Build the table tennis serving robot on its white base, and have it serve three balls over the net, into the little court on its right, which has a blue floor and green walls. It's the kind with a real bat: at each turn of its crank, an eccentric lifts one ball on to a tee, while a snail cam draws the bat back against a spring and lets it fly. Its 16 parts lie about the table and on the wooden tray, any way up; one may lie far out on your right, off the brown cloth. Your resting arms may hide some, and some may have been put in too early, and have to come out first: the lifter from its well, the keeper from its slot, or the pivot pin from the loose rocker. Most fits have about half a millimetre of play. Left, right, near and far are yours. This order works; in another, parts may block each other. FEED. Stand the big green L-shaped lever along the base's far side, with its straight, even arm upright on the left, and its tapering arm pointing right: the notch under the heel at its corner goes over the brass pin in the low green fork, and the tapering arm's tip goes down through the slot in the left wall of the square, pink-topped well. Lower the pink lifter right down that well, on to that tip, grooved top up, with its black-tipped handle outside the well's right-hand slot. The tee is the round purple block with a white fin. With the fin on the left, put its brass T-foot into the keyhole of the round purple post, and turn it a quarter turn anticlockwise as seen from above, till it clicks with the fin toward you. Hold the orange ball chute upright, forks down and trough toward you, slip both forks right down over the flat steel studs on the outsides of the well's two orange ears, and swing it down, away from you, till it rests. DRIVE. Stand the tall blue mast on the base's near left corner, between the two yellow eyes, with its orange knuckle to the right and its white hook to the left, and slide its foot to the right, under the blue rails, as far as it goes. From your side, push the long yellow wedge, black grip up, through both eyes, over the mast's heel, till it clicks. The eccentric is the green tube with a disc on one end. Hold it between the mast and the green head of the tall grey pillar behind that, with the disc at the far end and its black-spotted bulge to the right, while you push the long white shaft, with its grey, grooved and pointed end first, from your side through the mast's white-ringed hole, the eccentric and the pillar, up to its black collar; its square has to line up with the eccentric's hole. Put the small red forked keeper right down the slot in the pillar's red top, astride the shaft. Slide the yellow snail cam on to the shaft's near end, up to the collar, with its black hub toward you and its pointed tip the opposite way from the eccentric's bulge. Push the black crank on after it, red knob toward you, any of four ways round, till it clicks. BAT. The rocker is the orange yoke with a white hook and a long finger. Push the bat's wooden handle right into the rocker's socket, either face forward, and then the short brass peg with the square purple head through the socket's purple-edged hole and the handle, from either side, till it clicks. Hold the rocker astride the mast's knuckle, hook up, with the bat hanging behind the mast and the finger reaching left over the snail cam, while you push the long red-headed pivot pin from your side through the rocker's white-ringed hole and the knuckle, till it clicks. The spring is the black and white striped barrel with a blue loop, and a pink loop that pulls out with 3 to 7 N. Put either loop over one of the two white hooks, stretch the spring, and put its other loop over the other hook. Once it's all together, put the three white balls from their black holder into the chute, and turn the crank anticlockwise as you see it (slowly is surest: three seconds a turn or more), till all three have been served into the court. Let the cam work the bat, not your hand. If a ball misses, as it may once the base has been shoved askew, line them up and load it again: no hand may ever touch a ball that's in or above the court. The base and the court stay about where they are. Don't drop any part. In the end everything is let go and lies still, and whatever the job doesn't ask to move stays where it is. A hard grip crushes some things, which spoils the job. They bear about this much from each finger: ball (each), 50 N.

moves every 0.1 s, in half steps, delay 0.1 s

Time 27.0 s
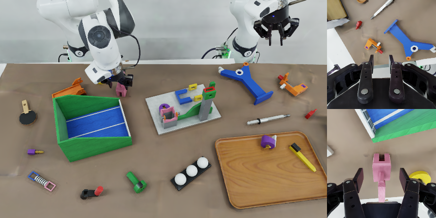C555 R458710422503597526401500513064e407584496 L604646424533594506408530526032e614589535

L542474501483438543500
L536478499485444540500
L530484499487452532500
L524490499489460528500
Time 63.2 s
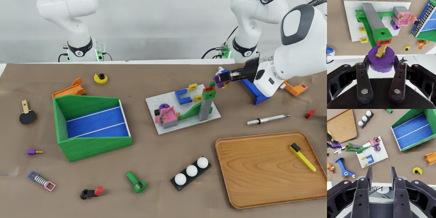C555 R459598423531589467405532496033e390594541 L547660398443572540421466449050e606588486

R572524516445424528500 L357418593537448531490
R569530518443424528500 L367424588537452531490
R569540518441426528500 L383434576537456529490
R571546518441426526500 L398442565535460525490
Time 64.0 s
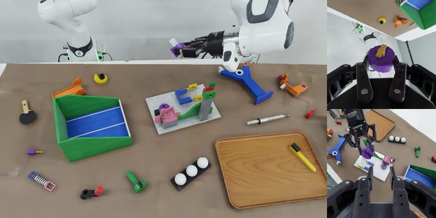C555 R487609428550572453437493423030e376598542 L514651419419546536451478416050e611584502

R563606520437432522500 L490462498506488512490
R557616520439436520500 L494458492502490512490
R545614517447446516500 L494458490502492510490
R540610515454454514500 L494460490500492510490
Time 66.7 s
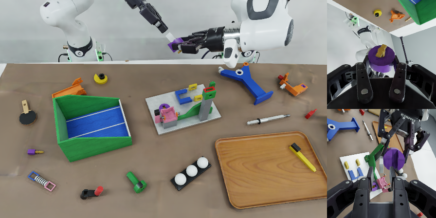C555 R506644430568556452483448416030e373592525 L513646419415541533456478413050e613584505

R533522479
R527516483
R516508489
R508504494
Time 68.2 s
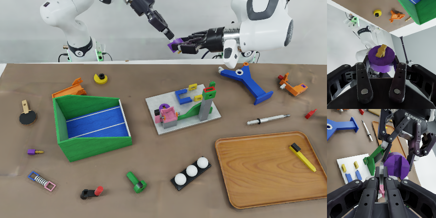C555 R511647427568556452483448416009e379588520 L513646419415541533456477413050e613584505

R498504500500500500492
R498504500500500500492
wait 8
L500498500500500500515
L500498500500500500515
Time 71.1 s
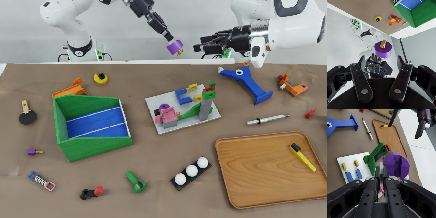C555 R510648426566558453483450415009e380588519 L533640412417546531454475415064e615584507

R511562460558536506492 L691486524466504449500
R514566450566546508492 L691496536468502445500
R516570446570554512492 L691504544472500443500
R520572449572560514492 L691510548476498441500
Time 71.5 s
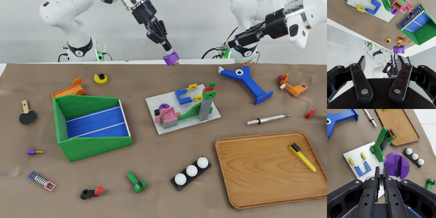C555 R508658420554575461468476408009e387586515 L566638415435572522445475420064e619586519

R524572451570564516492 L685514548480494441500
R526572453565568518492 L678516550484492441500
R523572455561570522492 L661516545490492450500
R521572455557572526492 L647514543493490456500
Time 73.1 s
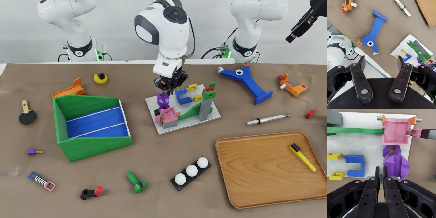C555 R511696404500600500406500465009e423591476 L612641425473596511443493418064e619589535

R506506498498506500492
R506508498498506500492
R506508498
R504508498
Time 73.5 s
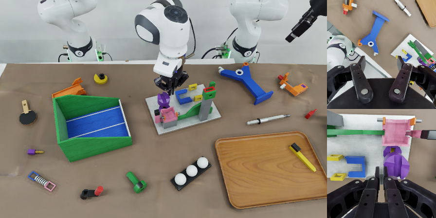C555 R512696404500600499406500467009e423591476 L611641425473596511443493418064e619590536

R500508498
R500506498
hold
hold
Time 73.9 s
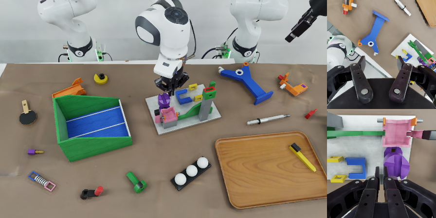C555 R512697404500600500405500468009e423592476 L611641425473596511443493418064e620590536

hold
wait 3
R500498494
R502498488
R503498484498502502492
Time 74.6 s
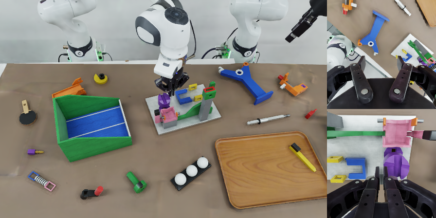C555 R512697404500600499405500468009e423592475 L611641425473596511443493418064e620590536

R505502484
R504506486
R504506490
R502506492
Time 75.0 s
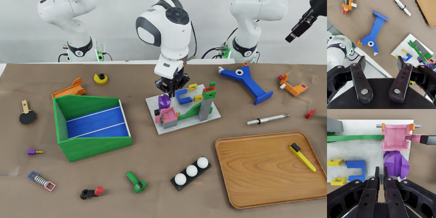C555 R512697402500600498405499468009e424592475 L611641425473596511443493418064e620590536

R500504494
R500502496
hold
hold
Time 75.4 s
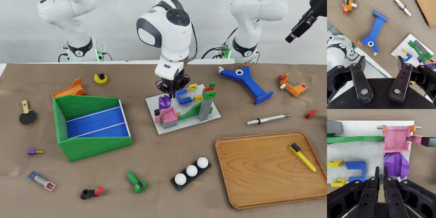C555 R513697402500600498405499469009e424592474 L612641425473596511443493418064e620589535

hold
hold
hold
hold
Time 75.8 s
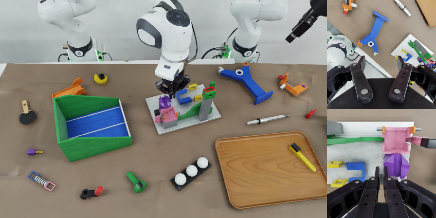C555 R513698401500600498405499469009e424593474 L612641425473596511443493418064e620589535

hold
hold
R500502504
R500506504
R500510504
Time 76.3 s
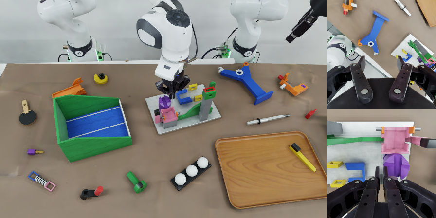C555 R513698401499600499405499469009e424593474 L612641425473596511443493418064e620589535

R500512504
R500512502
R500510502
R500510502
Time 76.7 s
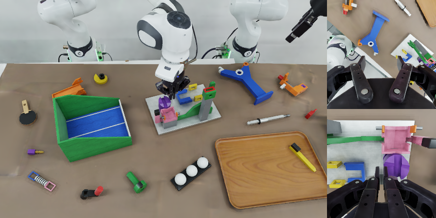C555 R512699401499600499405499469009e425593473 L612641425473596511443494418064e620589535

R500510502
R502514502
R502516502
R502522502
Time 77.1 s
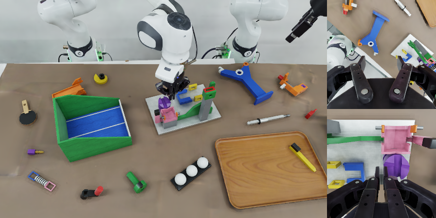C555 R512700401499600499405498468009e425593473 L612641425473596511443494418064e620589535

R502528502
R500528502
R498530502
R498528502
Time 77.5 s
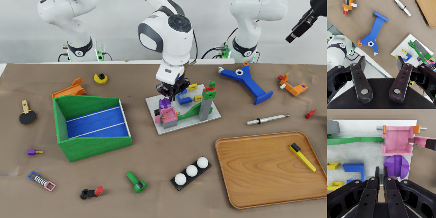C555 R513702401498600500405498468009e426594472 L612641425473596511443494418064e620589535

R498522502
R498526502
R498532502
R498534502
R498540502
R500500500500500500492
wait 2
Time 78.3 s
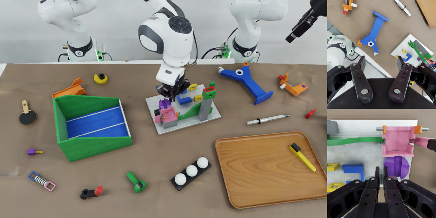C555 R513703401498600499405498468009e426594472 L612641425473596511443494418064e620589535

hold
R498500504500484500492
R496502508500468500492
R494502510500454500492
R494502512500448500492
R492502512500444498492
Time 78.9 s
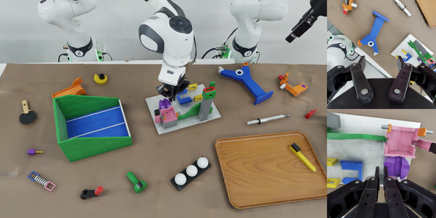C555 R513703402497600500411497454009e426594472 L612641425473596511443494418064e620589535

R490502512498442498492
R486502514498440496492
R486502514498440496492
R486502514498438494492
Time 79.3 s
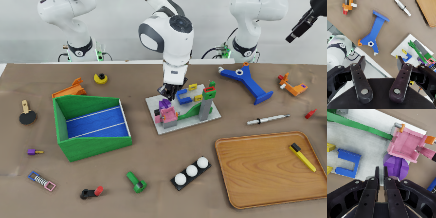C555 R512703403496600500426497433009e425594472 L612641425473596511443494418064e620589535

R486502514498438494491
R486502512496438494492
R484502511496440494492
R484502507496440492492
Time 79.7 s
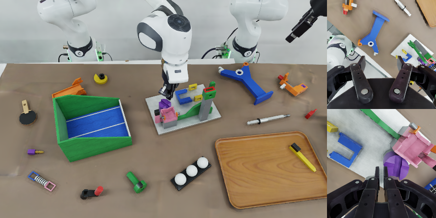C555 R510703405496600500445498417009e424593473 L612641425473596512443494418064e620589535

R484502507496440492492
R484502507496440492492
R484502505498442492492
R482502503498442492492
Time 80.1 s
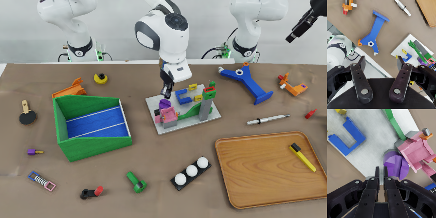C555 R508703406496600500473499404009e423592474 L612641425473596512443494418064e620589535

R482502503498442492492
R484502501498442492492
R484502501498442492492
R482502499498442490492
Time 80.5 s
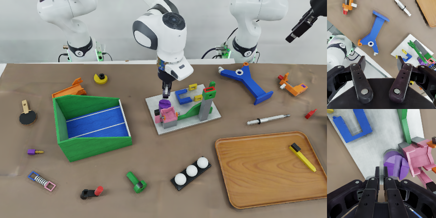C555 R506703406496600499500499400009e422591475 L612641425473596512443494418064e620589535

R482502499498442490492
R484502497498442490492
R484502495500444490492
R488502498500460490492
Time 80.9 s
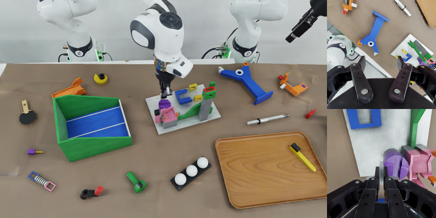C555 R504703406496600499528500404009e421591476 L612641425473596512443494418064e620589535

R492502498500476490492
R496502500498488490492
R496502500498492490492
R496502500498494490492
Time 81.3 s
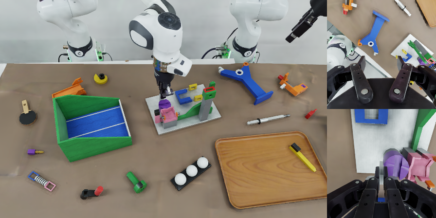C555 R504702405496600499536501407009e420591476 L612641425473596512443494418064e620589535

R496502500498496490492
R496502500498496490492
R496502500498496490492
R498502500500498494492
R500500500500500500492
R500500500500500500514
R500500500500500500513
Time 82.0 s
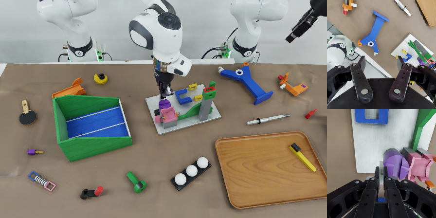C555 R503702405496600499536501407009e420591476 L612641425473596512443494418064e620589535

R500500500500500500513
hold
R498504502
R498504504
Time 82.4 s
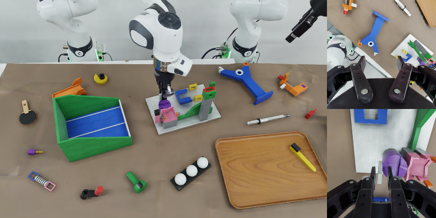C555 R504702405496600499537500407022e420591476 L612641425473596512443494418064e620589535

R498504502
R498502502
hold
hold
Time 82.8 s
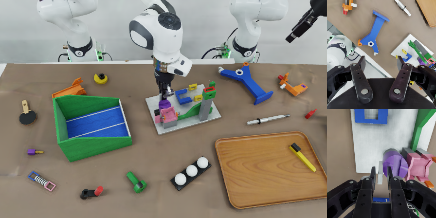C555 R504702405496600499536501407022e420591476 L612641425473596512443494418064e620589535

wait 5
R500480500
R502458500
R502430500
R502406502
R494412506502516500507
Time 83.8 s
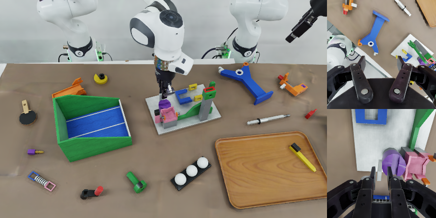C555 R504697404495600499536501407022e420590477 L612641425473596512443494418064e620589535

R486428510504532498507
R463450515506554498515
R443466518510568496508
R417474521510580496515
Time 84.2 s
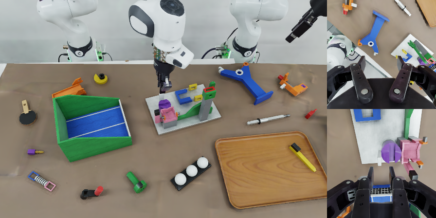C555 R500689404492600501515502401037e418589480 L612641425473596512443494418064e620589535

R397480525512588496507
R381486530510592496514
R373488536510594496507
R367492540510594496513
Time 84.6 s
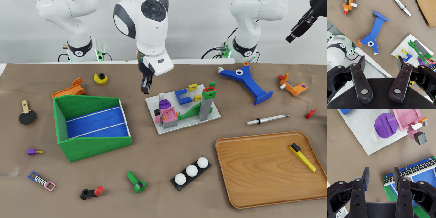C555 R487688403492599508475506403047e414587484 L612641425473596512443494418064e620589535

R365494542510594496506
R365498540510594494511
R367500540510594494506
R369502540510594494512
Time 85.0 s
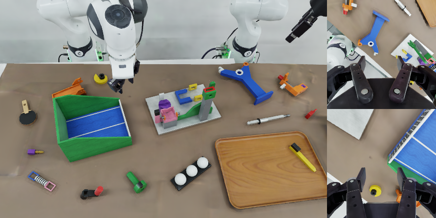C555 R462689406496599516428508431062e408585493 L612641425473596512443494418064e620589535

R371504540510594494507
R375506538510594492511
R377506538510594492506
R379508536510596490508
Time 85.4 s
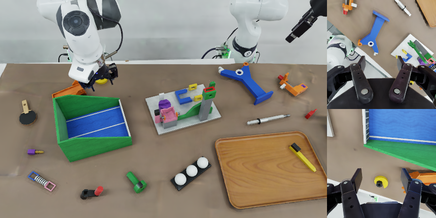C555 R440692408502597522404508473073e404584500 L612641425473596512443494418064e620589535

R383508534510596490500
R387510534510594490500
R391512532510594490500
R399514531512594488500
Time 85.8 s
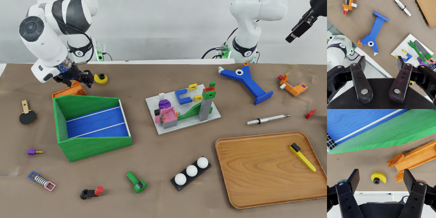C555 R418695411512596526403507522077e401584504 L612641425473596512443494418064e620589535

R403516527512594488500
R411518523512594488500
R419520519512594488500
R437522516512590486500
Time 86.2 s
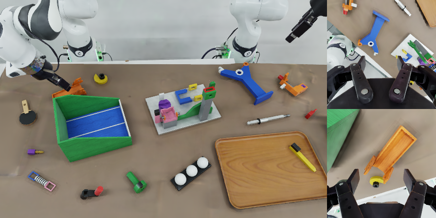C555 R402699414523594526420503560077e400584505 L612641425473596512443494418064e620589535

R452524510512584486500
R474526503510574486500
R492530496508564488500
R514542492502544490500
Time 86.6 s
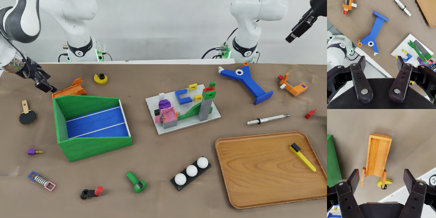C555 R391702418536591522454497589077e399584504 L612641425473596512443494418064e620589535

R528552493498526492500
R530542491494516492500
R526526489494510492500
R523510485492508494500
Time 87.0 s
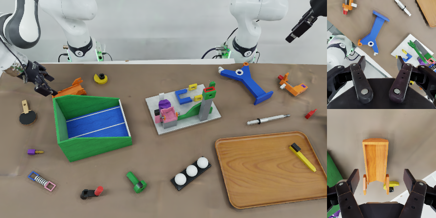C555 R393709419539590521462495592077e398584502 L612641425473596512443494418064e620589535

R519502483492506494500
R519500481490506494500
R519500483490506494500
R516502487492504496500
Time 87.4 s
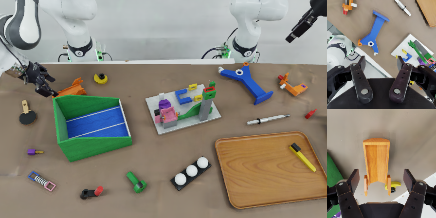C555 R394709418540590519464497593077e398584501 L612641425473596512443494418064e620589535

R510502494494502496500
R504500498
hold
R498496502
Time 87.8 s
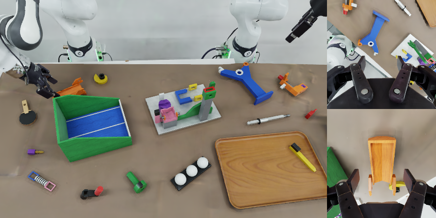C555 R395709417541590517466498594077e398584501 L612641425473596512443494418064e620589535

R500496502
hold
hold
hold
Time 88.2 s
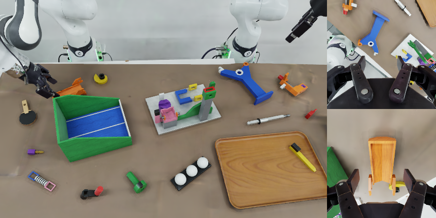C555 R395709417542589516465499594077e398584502 L612641425473596512443494418064e620589535

hold
hold
hold
hold
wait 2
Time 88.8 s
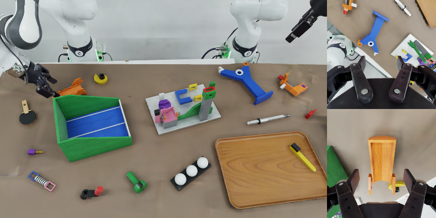C555 R395709417542589516465500594077e398584502 L612641425473596512443494418064e620589535

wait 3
R504514502
R510528504
R516542507
R522552507
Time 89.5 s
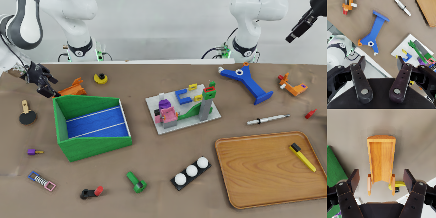C555 R396711418542589515466500594077e398584502 L612641425473596512443494418064e620589535

R520554505
R518552503
R514546498
R510540496
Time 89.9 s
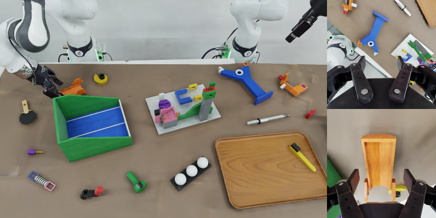C555 R399716420542590514466501594077e398584502 L612641425473596511443494418064e620589535

R506532492
R502524492
R502520490
R500518490
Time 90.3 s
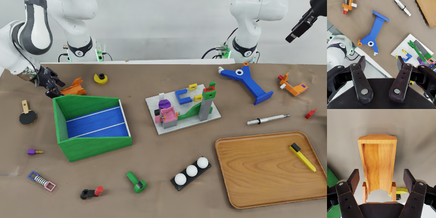C555 R400718420542590515466501594077e398584500 L612641425473596512443494418064e620589535

R500516490
R500516490
R500516490
R500512490
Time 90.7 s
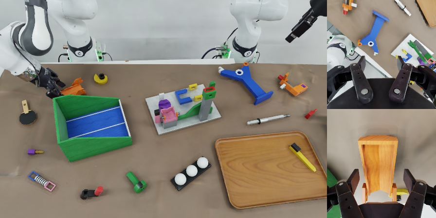C555 R400719420542590515465500594077e398584499 L612641425473595512443494418064e620589535

R498504490502498500460
R496498492502500500460
R496496496502500500460
R498494500500500500460
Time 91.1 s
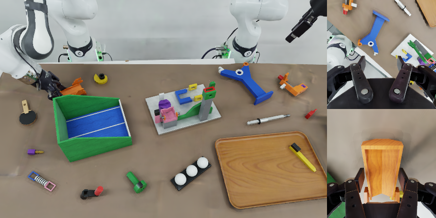C555 R400721418541590516465499594050e398584496 L612641425473595512443493418064e620589535

R500496504502500500460
R500496506502500500460
R500496506502500500460
R500496506
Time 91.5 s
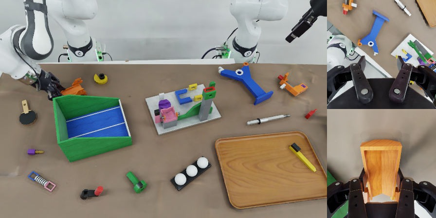C555 R400720418541590516465499594050e398584496 L612641425473595512443493418064e620589535

R500496506
R498496504
R498496504
R498496502
